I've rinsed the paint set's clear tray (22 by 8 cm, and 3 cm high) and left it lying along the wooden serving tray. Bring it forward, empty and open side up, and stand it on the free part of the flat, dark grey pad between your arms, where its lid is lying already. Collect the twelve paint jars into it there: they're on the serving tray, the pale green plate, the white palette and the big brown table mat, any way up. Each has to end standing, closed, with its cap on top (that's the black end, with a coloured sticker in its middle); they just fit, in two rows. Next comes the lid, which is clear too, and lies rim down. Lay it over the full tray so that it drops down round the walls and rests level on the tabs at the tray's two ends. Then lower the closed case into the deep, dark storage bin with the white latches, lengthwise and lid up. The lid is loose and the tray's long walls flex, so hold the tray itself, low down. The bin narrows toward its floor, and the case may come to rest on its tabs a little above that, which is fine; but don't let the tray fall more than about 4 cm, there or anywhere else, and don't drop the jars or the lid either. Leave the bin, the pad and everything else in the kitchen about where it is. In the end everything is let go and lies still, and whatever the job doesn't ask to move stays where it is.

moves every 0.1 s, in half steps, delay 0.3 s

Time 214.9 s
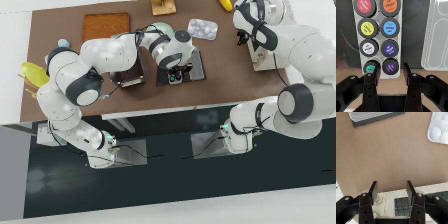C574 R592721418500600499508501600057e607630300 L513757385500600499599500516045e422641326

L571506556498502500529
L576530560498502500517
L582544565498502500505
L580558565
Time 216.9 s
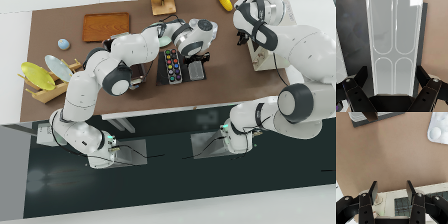C574 R592721418500600499508501600057e607630300 L538765405499600499599502514087e441665343

L507504509
L507506509
L507506507
L506504505
L504502502
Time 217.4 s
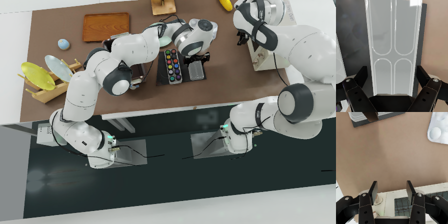C574 R592721418500600499508501600057e607630300 L538766406499600499599501514087e442666343

hold
hold
hold
hold
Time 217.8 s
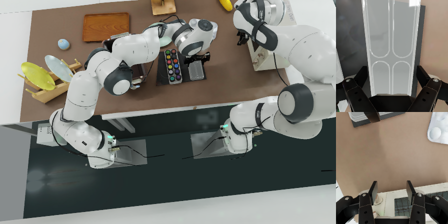C574 R592721418500600499508501600057e607630300 L539766406499600500599501514087e442667344

hold
L498502498
L498504498
L498512498
L498518498
L498518498
L498518498
L496516498
L496512498
L496508498
